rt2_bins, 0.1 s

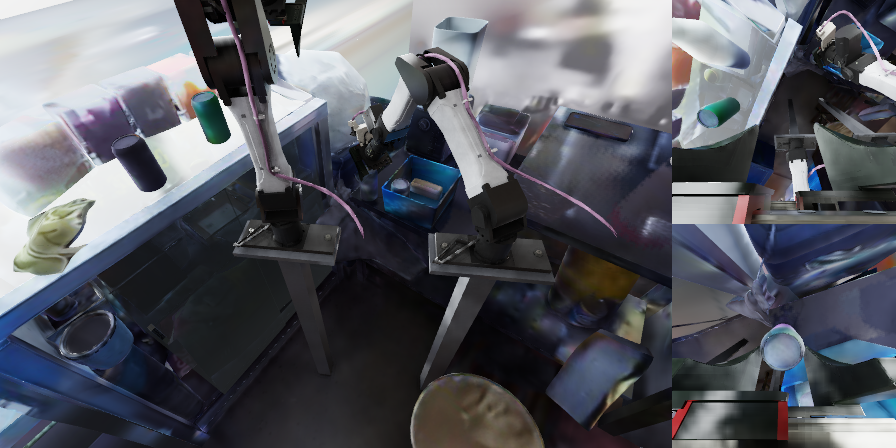R 433 72 119, 40 39 -83, 66 -75 -3, 64. L 271 251 578, 45 0 -89, -1 -100 -1, 87. Camera -423 -3 818, 65 16 -74, 16 -98 -7

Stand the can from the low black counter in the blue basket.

0 130 129 132 129 126 127 188 128 128 128 128 128 128 0
